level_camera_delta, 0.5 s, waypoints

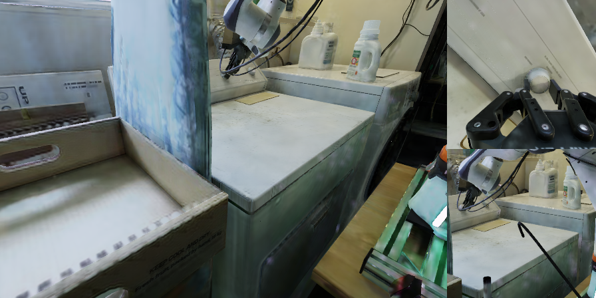R 18 140 1009, -45 74 49, 9 -51 85, 37. Camera 258, 0 46 89, 100 0 0

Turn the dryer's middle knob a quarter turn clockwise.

R497496502494506504463
